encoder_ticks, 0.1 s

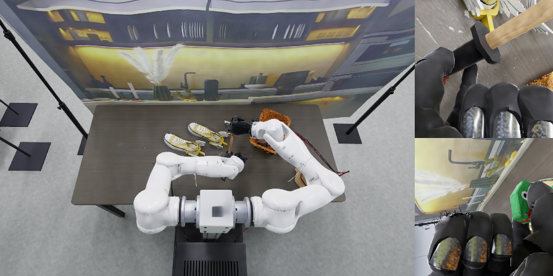R joints -47 -28 43 -111 -116 -31 -31, 483 -123 309, 61 1 -79, -8 -99 -7, 8, tips 14 -148 196, 10 -158 188, 2 -128 109, 15 -127 98, 24 -125 89. L joints 37 -89 5 -87 83 -31 -59, 372 -110 95, 38 62 -69, 47 -77 -43, 17, tips -9 146 188, -4 165 183, -18 123 105, -6 123 92, 0 126 80. Camera -151 42 1347, 47 -2 -88, 0 -100 2
1510,1727,2541,785,723,1693,1699,8,14,-148,196,10,-158,188,2,-128,109,15,-127,98,24,-125,89,2470,1040,2103,1053,2996,1698,1373,17,-9,146,188,-4,165,183,-18,123,105,-6,123,92,0,126,80

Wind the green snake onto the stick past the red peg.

1504,1730,2541,782,719,1704,1701,30,12,-146,198,10,-160,189,2,-128,109,15,-127,98,24,-125,89,2470,1040,2103,1053,2996,1698,1373,0,-9,146,188,-4,165,183,-18,123,105,-6,123,92,0,126,80
